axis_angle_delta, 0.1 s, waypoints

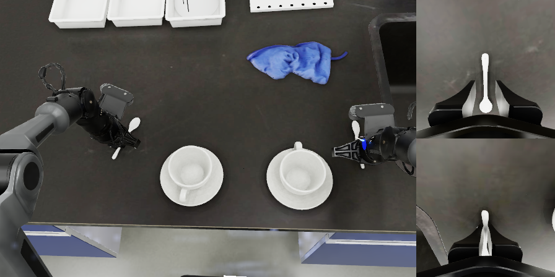R 383 -284 15, 32 3 -95, -7 100 0, 6. L 392 300 37, 13 -6 -99, 40 92 0, 28. Camera 13 -7 853, 43 9 -90, 6 -100 -7

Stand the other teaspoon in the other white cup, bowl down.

right rotation: -0.11 -0.62 -0.77 0.6; gripper: 0.0
left position: 0.2 0.0 -1.6; rotation: 0.11 -0.96 -0.28 0.6; gripper: 2.8
